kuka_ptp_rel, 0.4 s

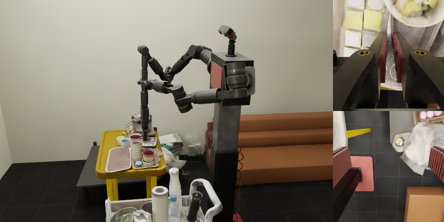R joints -69 61 127 -112 45 142 15, 451 -431 187, 4 1 -100, 2 -100 -1, 86. L joints 4 110 -26 -23 -69 82 -70, 464 -36 34, 1 1 -100, 11 -99 -1, 8. Camera 514 1774 883, -10 -93 -34, -99 11 0

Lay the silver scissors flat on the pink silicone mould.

L: PTP_REL {A1 -3.10, A2 -8.85, A3 -3.94, A4 -12.26, A5 -0.68, A6 9.39, A7 -11.52}
L: GRIP(2.7)
